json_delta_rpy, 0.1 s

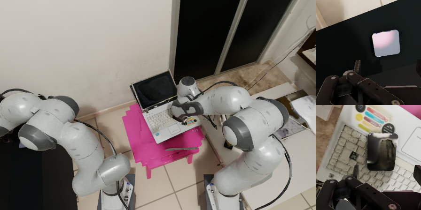R 444 -77 284, 4 3 -100, -81 59 -2, 88. L 244 886 378, 4 5 -100, -100 -2 -4, 88. Camera -190 40 1388, 53 3 -85, 1 -100 -2

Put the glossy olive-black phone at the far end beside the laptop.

{"right": {"position": {"x": -0.4, "y": -0.3, "z": 0.1}}, "left": {"position": {"x": -1.1, "y": 3.6, "z": -3.6}, "rotation": {"roll": -0.7, "pitch": 0.6, "yaw": 2.2}}}
